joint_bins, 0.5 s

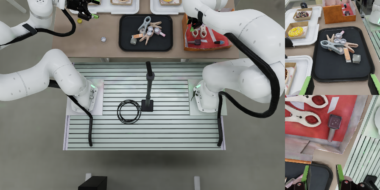R joints 11 -35 14 -150 10 110 93, 296 -252 159, -10 0 -99, -96 -27 10, 46. L joints -54 -58 59 -157 -21 127 96, 352 251 216, -2 -90 -44, -100 2 0, 88. Camera -315 8 1108, 22 1 -98, 1 -100 -1

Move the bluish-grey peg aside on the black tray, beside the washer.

141 160 143 154 126 143 113 133 128 128 128 128 128 128 128 255
